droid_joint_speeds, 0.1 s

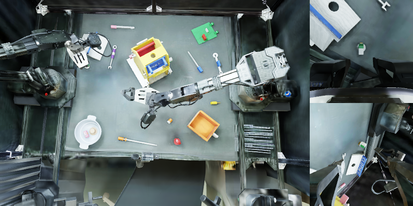R joints 13 16 14 -75 23 -16, -49 97 158, 18 80 -57, -15 60 79, 62. L joints 36 -26 54 2 60 5, 113 328 98, 2 0 -100, -88 -48 -2, 39. Camera -267 -11 1064, 19 0 -98, 2 -100 1

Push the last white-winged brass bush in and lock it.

[0.01, 0.00, 0.02, -0.15, 0.00, 0.17, 0.00, -0.01, 0.07, 0.05, 0.00, -0.12, -0.02, 0.38]
